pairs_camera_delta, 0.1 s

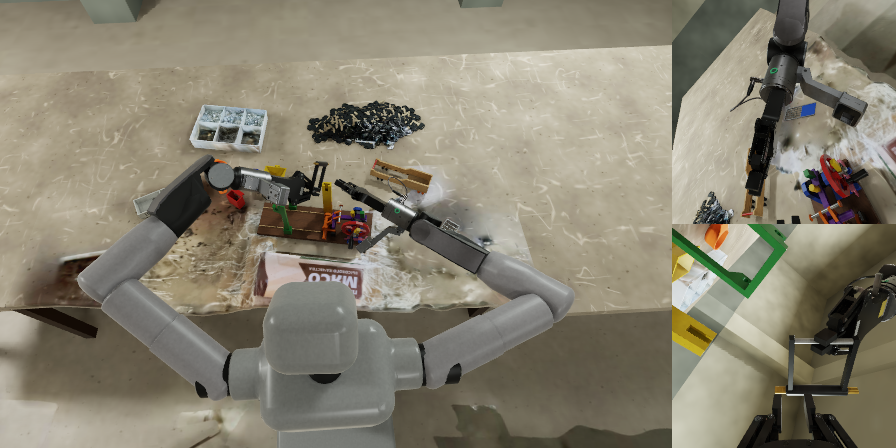R 14 -111 1063, -85 -50 18, -28 13 -95, 20. L -55 -88 1052, 85 11 52, -25 95 21, 6. Camera 1145, -1 -48 -88

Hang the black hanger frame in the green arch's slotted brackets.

R: position x=-15 y=-13 z=-20 rotation rx=+0.4 ry=-1.9 rz=-4.4 grip=+1 | L: position x=-16 y=-14 z=-4 rotation rx=+4.3 ry=-3.8 rz=+3.2 grip=-6
